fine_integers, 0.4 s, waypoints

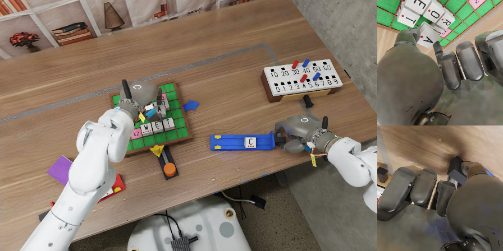R 368 -375 21, 1 0 -100, -93 36 -1, 16, tips -58 -150 228, -57 -175 229, -30 -138 133, -6 -138 135, 8 -150 123. L 557 -38 112, 5 -10 -99, 98 -16 7, 29, tips -64 146 220, -66 187 222, -35 150 122, -17 156 123, 5 158 114. Camera 173 11 783, 41 -15 -90, -35 -94 0
36828,-37502,2101,-17744,25810,-20,1597,-5833,-15024,22818,-5660,-17458,22866,-2993,-13822,13344,-620,-13826,13473,784,-14980,12337,55745,-3803,11223,23122,19581,-436,2899,-6419,14613,21993,-6566,18725,22178,-3505,15023,12230,-1663,15566,12274,485,15821,11393

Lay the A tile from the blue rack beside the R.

36837,-37546,2103,-17850,25751,-37,1061,-5843,-15003,22828,-5660,-17456,22865,-2993,-13822,13344,-620,-13826,13473,784,-14980,12337,59738,98,11269,23069,20815,-1609,2237,-6425,14601,21996,-6598,18795,22191,-3505,15023,12230,-1664,15567,12272,483,15827,11387
